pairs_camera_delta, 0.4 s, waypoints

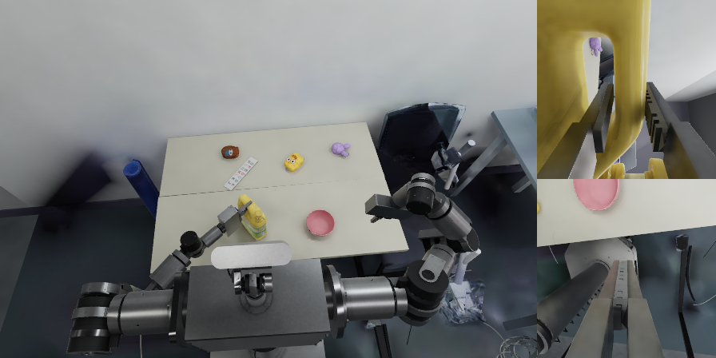R 387 152 1164, -21 49 84, 97 17 15, 0. L -81 111 1366, 72 -59 38, 0 -54 -84, 19. Camera 1417, -2 -53 -85

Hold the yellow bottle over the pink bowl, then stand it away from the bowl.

R: position x=+0 y=+0 z=+0 | L: position x=-2 y=+3 z=-3 rotation rx=-0.2 ry=-8.6 rz=-14.2 grip=-19
